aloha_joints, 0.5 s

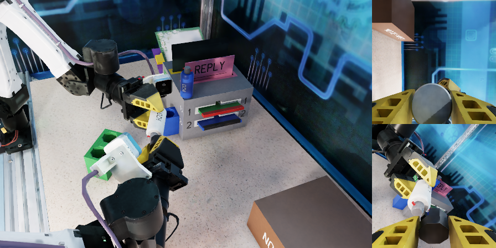R joints 3 68 24 49 -61 -39, 284 -140 245, 43 90 4, 65 -34 68, 26. L joints -36 96 44 52 30 -91, 322 -40 226, 39 -92 0, 1 1 100, 33. Camera 160 -514 658, 32 67 -67, 91 -41 3
[-0.633, 1.670, 0.770, 0.909, 0.531, -1.585, 0.36, 0.057, 1.181, 0.412, 0.847, -1.057, -0.682, 0.28]

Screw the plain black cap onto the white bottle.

[-0.631, 1.672, 0.772, 0.908, 0.505, -1.585, 0.00, 0.086, 1.213, 0.393, 0.839, -1.045, -0.698, 0.00]
